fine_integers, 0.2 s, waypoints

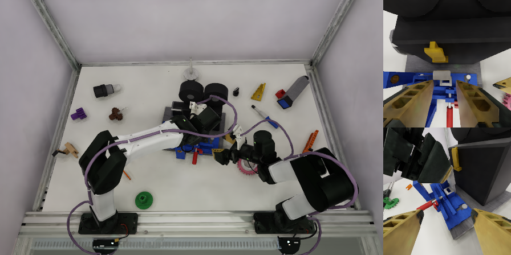R 269 -92 88, 47 82 -32, 80 -55 -25, 79. L 321 -2 114, 60 -4 -80, -14 -99 -6, 38. Camera -159 -4 966, 49 2 -87, 0 -100 -2
26941,-9238,8789,-19354,-7992,-11955,7942,32094,-230,11448,-29618,2437,-9827,3842

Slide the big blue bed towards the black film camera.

26919,-9279,8770,-19329,-7910,-11981,8024,33893,-632,13848,-29735,1849,-10663,3345
